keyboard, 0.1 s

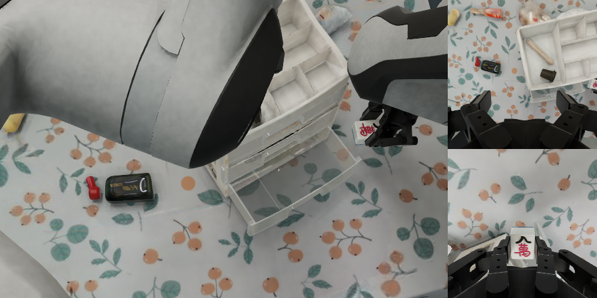R 228 765 377, -21 98 -3, 11 -1 -99, 30. L -15 541 309, -6 98 18, 95 0 33, 85. Camera 876, 0 91 41, 100 0 0

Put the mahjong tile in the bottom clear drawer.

R> a6 r1 s4 e4 x30 L> x1
